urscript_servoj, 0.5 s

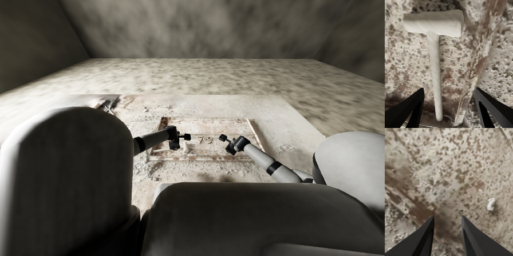R joints -3 34 -28 -104 -19 58 -34, 496 -203 72, 32 5 -95, 73 -65 21, 33. L joints -30 37 -55 -92 -24 47 -53, 503 182 109, 11 1 -99, -98 -17 -11, 62. Torso joints 11. Base. Camera 65 59 743, 69 1 -72, 1 -100 0
servoj([-0.0581, 0.5915, -0.4891, -1.8066, -0.3328, 1.0116, -0.5886]) # right
rq_move(162) # right
servoj([-0.5223, 0.6484, -0.9559, -1.6011, -0.4166, 0.8219, -0.9305]) # left
rq_move(79) # left
set_torso([0.011])
set_base([0.000, 0.000, 0.0000])

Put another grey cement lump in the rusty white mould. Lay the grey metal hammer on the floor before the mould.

servoj([-0.2304, 0.6881, -0.9346, -1.8606, -0.4604, 1.0550, -0.8024]) # right
rq_move(122) # right
servoj([-0.4640, 0.5310, -0.8973, -1.4398, -0.4861, 0.7370, -0.8389]) # left
rq_move(131) # left
